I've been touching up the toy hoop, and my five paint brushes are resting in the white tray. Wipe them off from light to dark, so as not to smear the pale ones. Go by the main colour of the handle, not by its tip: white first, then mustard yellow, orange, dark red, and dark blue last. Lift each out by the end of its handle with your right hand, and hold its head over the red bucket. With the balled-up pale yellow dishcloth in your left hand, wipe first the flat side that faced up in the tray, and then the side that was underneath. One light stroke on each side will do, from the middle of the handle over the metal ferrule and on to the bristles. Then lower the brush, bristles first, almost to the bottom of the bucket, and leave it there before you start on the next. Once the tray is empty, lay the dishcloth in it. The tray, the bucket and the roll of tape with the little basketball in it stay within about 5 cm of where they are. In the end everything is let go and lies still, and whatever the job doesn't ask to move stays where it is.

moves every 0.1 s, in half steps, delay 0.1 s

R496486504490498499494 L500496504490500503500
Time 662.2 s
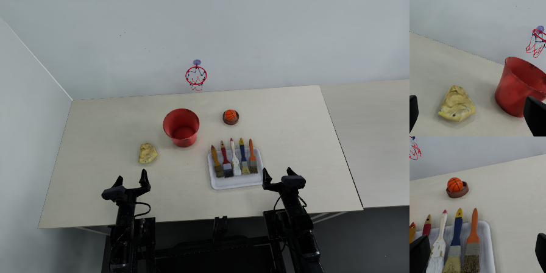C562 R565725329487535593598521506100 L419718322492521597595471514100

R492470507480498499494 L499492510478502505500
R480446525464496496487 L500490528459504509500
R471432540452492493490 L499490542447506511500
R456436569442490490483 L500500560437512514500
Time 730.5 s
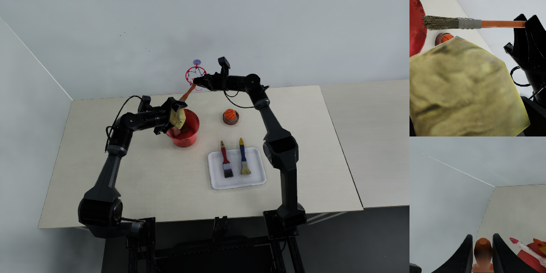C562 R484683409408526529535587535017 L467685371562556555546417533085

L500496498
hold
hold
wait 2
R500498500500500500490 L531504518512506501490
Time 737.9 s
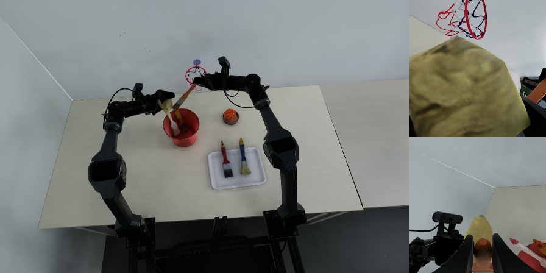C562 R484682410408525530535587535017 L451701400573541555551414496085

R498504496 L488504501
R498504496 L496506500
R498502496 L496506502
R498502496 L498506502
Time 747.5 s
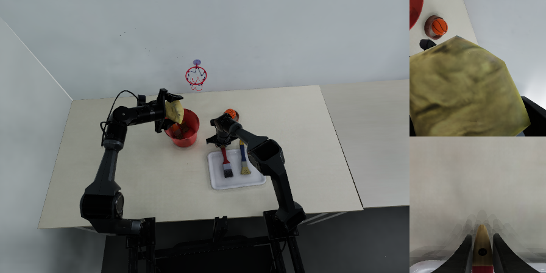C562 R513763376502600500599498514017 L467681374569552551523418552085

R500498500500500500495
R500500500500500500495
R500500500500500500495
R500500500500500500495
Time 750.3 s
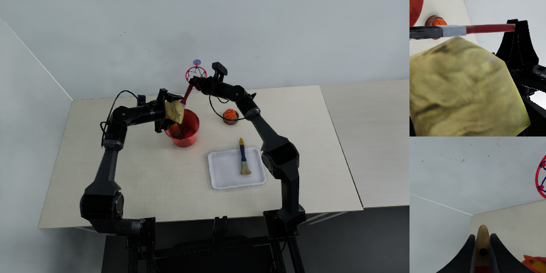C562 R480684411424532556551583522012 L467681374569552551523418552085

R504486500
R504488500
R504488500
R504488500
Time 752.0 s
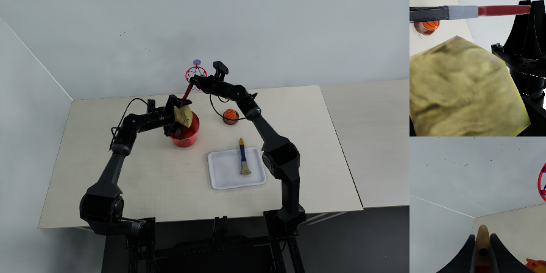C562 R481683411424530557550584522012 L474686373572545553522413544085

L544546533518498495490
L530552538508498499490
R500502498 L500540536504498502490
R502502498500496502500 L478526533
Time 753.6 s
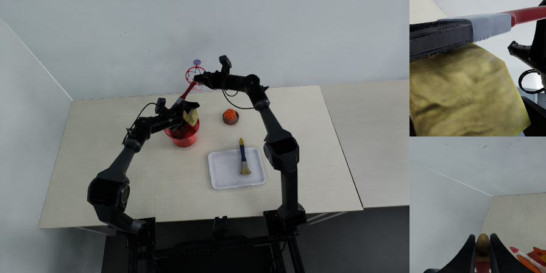C562 R485681411410524535537587534012 L479699382572540557539409514085

R493516482498486498500 L495506492504498506490
R493516484496488498500 L505502476
R493514486496490500500 L503482456
R495512488496492500500 L498456438
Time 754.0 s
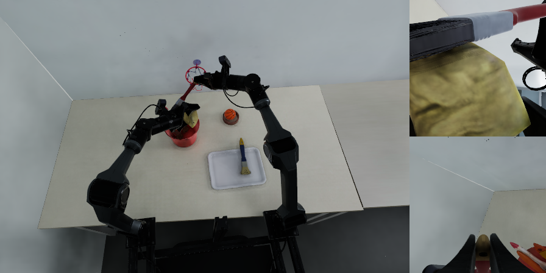C562 R484681411409525532536586535012 L479700382571541557541410513085

R496510494 L474432442498496502490
R498508498 L453422451492494503490
R500504500 L442438470482490507490
L439456484473486510490
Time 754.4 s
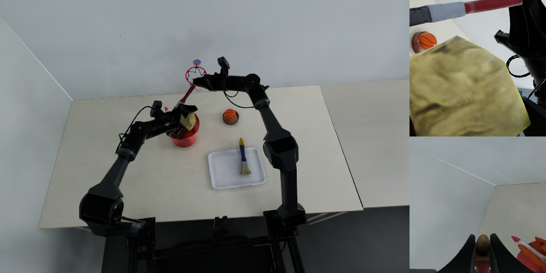C562 R484682409407526528535587535012 L476690373569543558542411516085

L448474491473488510490
L456482493477488511490
L472492494486492507490
L484498497492496503490
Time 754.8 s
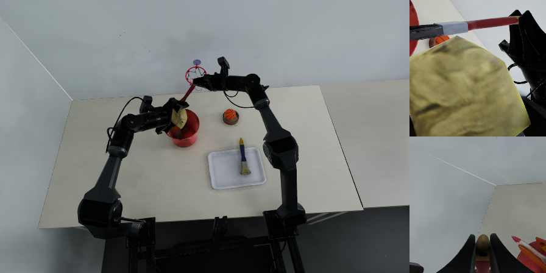C562 R484682409407525528535587535012 L469684371563554556546416530085

L492502499
L494502502
L494502502
L494502502
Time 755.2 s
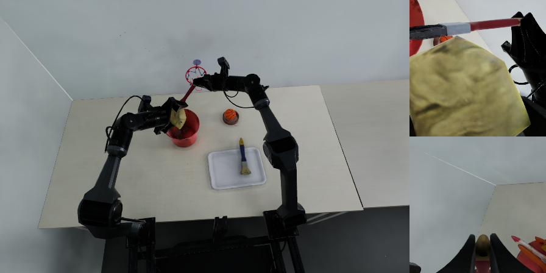C562 R484682409407526528535587535012 L468684371562556555546417532085

L496502502
hold
hold
hold
R500500500500500500490 L533504514510502499490
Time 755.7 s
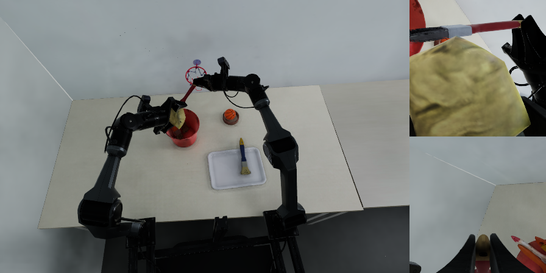C562 R484682409407526528535587535012 L467684371562556555546417532085

L568508530518506497490
L589514550526508498490
L594518560528510496490
L584520573530510496490
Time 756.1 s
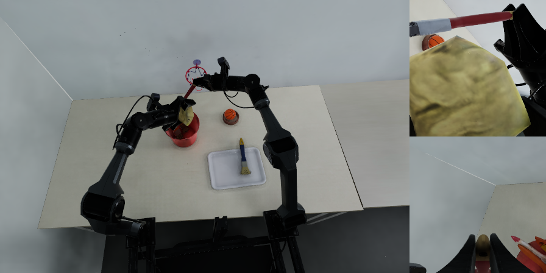C562 R484682409407526528535587535012 L477687376564551557547415523085

L575516581530510496490
L561508576524506496490
L550504565514502497490
L523494550508500499490
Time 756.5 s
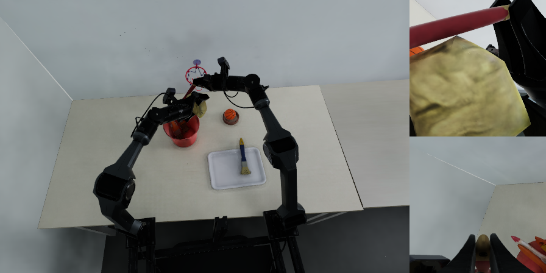C562 R484682409407526528535587535012 L489692389568543559546412511085

L497488540506498498490
L483492519
L472500506
L462510494504494500490
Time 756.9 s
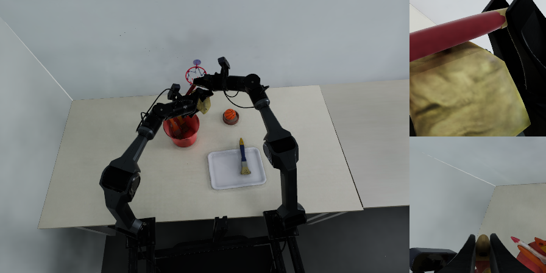C562 R484682409408525528535587535012 L492692393570542558546411508085

L453516483504494500490
L447516481504494500490
L447510479506494498490
L449506475508494499490
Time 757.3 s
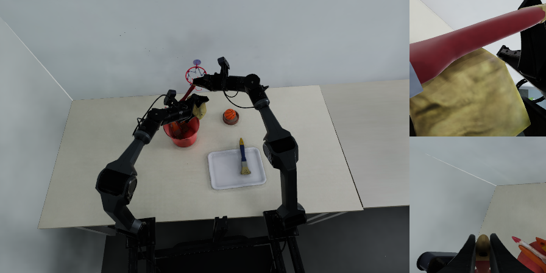C562 R483682409407525528534587535012 L487698389570543557546412510085

R504500502 L450506473508494499490
R508500506 L447510475506494500490
R515500515502506498490 L443518478504492500490
R519498517502506500490 L439524480502490500490
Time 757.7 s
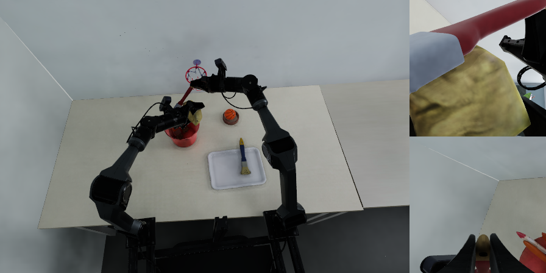C562 R482683407407525526533588535012 L483700382572540557545411506085

R509500509 L437524484502488500490
R496500494 L441520482504490500490
R485502485 L447516477504494500490
R485502485 L464508460504494500490
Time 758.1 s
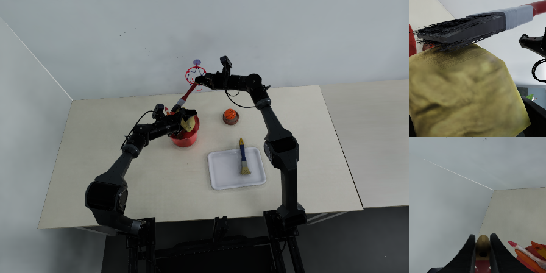C562 R486682411408525531535587534012 L476705379571541558545411508085

R485502485 L479502445504494500490
R489502487 L489496459504494500490
R492500496 L497492478
R496498502 L499492490
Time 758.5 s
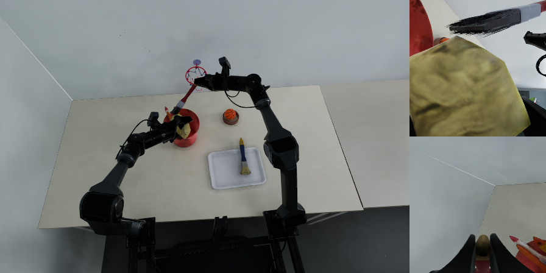C562 R485683409407526528535587535012 L471707372568541560545411509085

R498496502 L500492494
R500496502 L502492494
R500496504 L502492494
R500496504 L502494494
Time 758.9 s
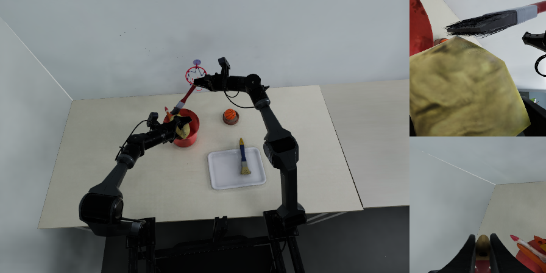C562 R484683409407526528534587535012 L471706371568541561545411509085

R500496504 L502498496
R502498504
R502496504
R502498502
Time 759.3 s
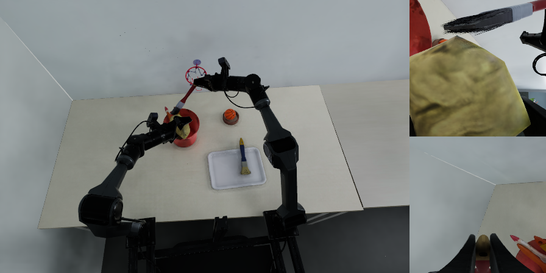C562 R484683409407526528534587535012 L471706371568540561545411508085

hold
hold
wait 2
L500456496
L498414494
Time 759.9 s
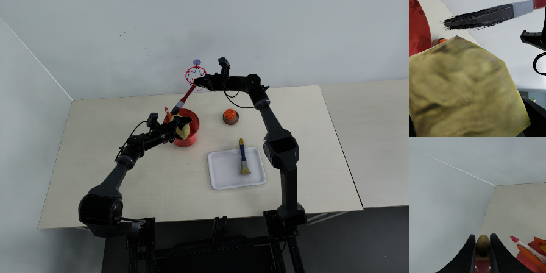C562 R484683409408525528535587535012 L471705371568540561545411508085

L489388511
L480386529
L464418560
L450448587
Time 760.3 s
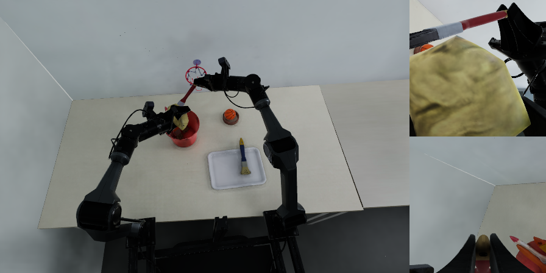C562 R484683409408526528535587535012 L470687374569538562545411505085

L445476607494500502490
L443486613494500502490
L461498616
L477508617
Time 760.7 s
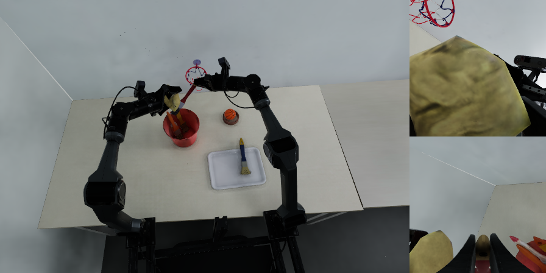C562 R484683409408525528535587535012 L462680391569538562545411506085

L515532607
L544550593
L557554574
L556548562
